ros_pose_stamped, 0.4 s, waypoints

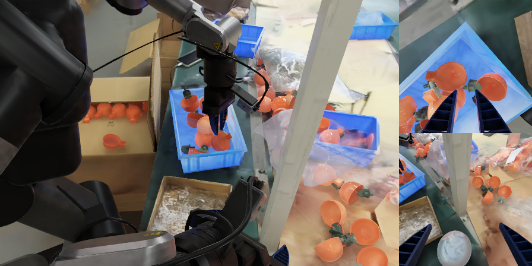R 241 -405 259, 74 33 -59, 41 -91 0, 102. L 411 3 108, -7 -13 -99, -85 -51 13, 27. Camera 14 -645 774, 34 66 -67, 89 -46 0
right_pose: {position: {x: 0.2409, y: -0.4048, z: 0.2586}, orientation: {x: -0.870, y: -0.187, z: -0.446, w: 0.094}}
right_gripper: {position: 0.1022}
left_pose: {position: {x: 0.4115, y: 0.0032, z: 0.1083}, orientation: {x: 0.868, y: -0.491, z: 0.002, w: 0.076}}
left_gripper: {position: 0.0265}

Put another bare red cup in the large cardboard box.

left_pose: {position: {x: 0.4066, y: -0.0046, z: 0.0491}, orientation: {x: 0.869, y: -0.490, z: 0.001, w: 0.076}}
left_gripper: {position: 0.0267}
